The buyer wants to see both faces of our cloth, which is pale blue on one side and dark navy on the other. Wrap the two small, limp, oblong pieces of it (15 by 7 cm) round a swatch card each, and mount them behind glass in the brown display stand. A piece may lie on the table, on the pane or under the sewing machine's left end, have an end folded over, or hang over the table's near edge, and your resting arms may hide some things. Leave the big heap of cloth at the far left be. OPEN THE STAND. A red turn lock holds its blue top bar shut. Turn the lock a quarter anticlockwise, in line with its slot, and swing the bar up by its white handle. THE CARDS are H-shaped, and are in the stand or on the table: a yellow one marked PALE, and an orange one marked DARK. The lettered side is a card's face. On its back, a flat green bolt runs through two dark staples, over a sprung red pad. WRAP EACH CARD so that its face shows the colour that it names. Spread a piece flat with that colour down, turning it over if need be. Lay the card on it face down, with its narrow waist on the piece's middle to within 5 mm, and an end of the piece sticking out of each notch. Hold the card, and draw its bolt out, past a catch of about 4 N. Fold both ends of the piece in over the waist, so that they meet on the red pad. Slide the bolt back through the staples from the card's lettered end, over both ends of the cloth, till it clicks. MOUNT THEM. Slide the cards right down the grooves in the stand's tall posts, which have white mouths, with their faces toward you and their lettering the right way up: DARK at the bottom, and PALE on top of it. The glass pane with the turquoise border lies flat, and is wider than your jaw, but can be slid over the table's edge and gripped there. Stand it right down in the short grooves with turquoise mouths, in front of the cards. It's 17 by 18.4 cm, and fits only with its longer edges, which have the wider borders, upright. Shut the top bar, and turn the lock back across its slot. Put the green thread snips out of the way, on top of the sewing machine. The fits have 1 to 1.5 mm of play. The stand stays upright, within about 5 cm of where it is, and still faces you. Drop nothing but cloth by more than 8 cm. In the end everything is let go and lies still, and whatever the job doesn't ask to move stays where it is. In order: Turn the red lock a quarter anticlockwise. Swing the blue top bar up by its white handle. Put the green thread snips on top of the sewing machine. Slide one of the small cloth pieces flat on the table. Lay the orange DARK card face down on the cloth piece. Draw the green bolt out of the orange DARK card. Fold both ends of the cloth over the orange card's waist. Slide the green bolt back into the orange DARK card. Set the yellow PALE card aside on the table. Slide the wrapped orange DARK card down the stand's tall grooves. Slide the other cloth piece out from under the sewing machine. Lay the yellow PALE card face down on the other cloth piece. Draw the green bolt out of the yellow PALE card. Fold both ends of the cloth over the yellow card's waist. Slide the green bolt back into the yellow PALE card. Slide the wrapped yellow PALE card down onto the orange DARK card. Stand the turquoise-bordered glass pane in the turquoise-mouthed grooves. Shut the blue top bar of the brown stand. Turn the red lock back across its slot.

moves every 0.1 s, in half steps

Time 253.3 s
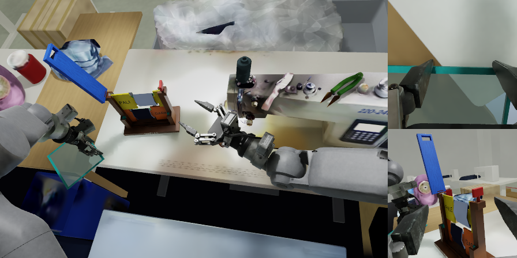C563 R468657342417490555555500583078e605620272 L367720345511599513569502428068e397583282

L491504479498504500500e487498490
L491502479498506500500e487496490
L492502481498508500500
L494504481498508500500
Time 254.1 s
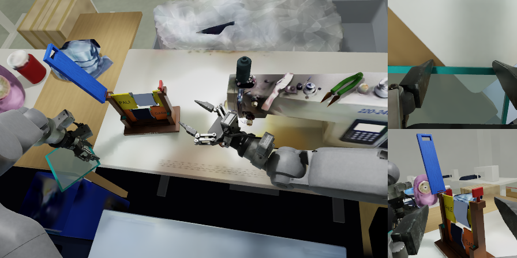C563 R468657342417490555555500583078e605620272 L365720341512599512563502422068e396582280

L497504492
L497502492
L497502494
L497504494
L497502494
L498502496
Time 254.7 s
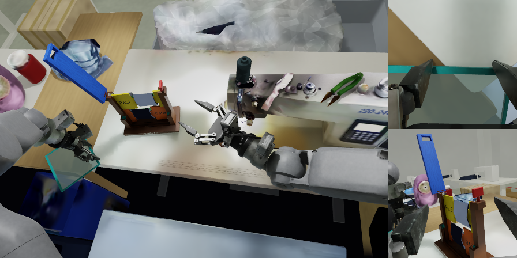C563 R468657342417490555555500583078e605620272 L365720341512599512563502422068e395581280

L501484496
L505466495504500501500
L498462480520504502495
L491470461532508502495
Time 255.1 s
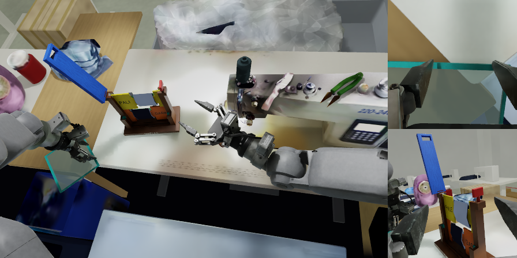C563 R468657342417490555555500583078e605620272 L364715340510598519561509421068e395575277

L485482431532506502491
L489484431532506502494
L490482437534506502491e456462421
L486482435534504502493e449476416
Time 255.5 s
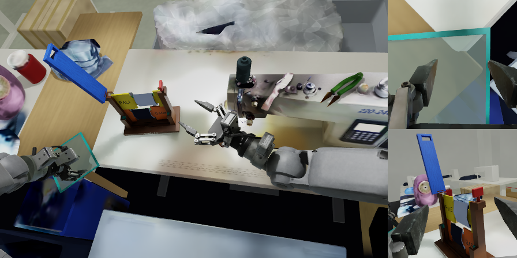C563 R468657342417490555555500583078e605620272 L359711326508589544555533423057e387565261

L489482443536504502490
L487480447535504504493
L488486449531502506490e455504429
L488488455531500508493e450512424
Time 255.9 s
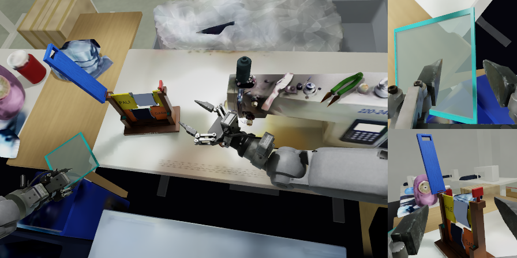C563 R468657342417490555555500583078e605620272 L356708316506576564550553432046e379565248

L494486468533496510492
L492488471530496512495
L497494474528494515495
L495496478526492517500e465534462
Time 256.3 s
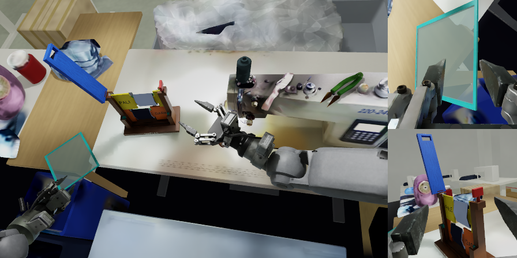C563 R468657342417490555555500583078e605620272 L354706310496561579544572447040e371570240

L502498486524490517500e465540464
L501496494525488519500
L506498499525488521500
L508502501523486521500
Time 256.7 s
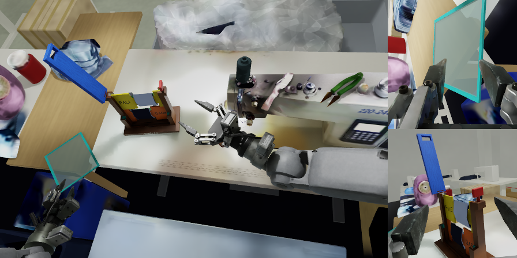C563 R468657342417490555555500583078e605620272 L353705308481544587535586464039e364581233

L509502505523484521500
L509502509523484521500
L509502509523482523495
L507500509523482523495
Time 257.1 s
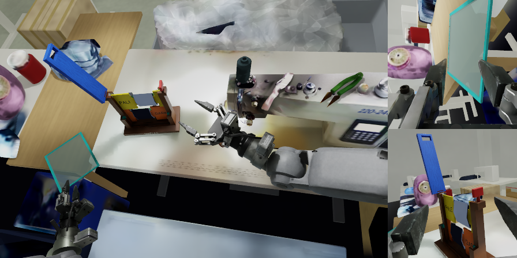C563 R468657342417490555555500583078e605620272 L355706308464526590522596481037e357601224

L503500510523484523495
L497498510525482525500
L495500511523482525500
L495504511523482523500
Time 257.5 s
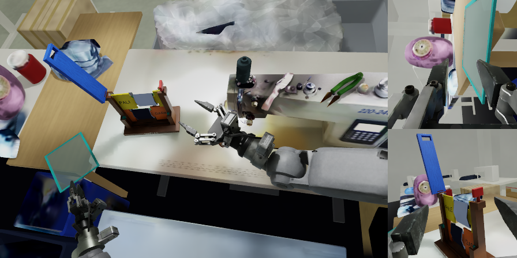C563 R468657342417490555555500583078e605620272 L357707308451505587506600498033e357626213

L491516511516488514500
L487528510507494505500
L485524508
L489522505e511530478
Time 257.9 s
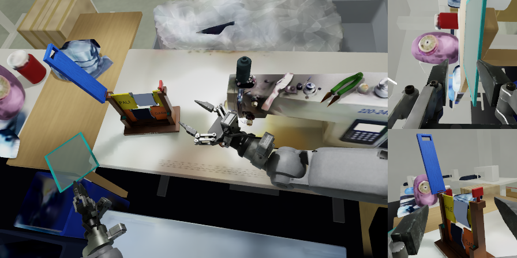C563 R468657342417490555555500583078e605620272 L357712310449498586502600503033e360639208

L493518505e511528476
L488514501
L490512503
L490512503
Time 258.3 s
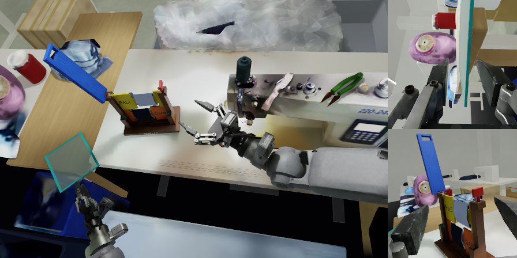C563 R468657342417490555555500583078e605620272 L356715310448498586502600503033e361643205

L493512505
L493510505e510520483
L495504505e508516483
L488500499
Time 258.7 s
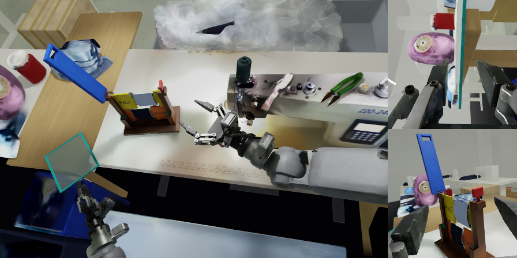C563 R468657342417490555555500583078e605620272 L356717310448498586502600503033e363646203

L492498501
L494498501
L494498501
L494498501
L494500501
hold
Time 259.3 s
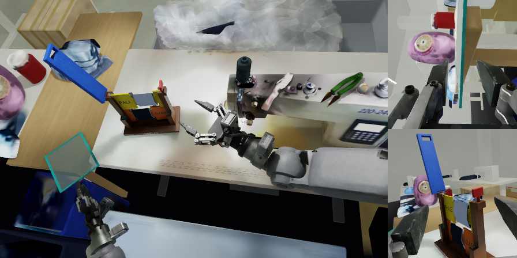C563 R468657342417490555555500583078e605620272 L355717310448498585502600504033e363646203

hold
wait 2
L492500513
L485498522
L483494526
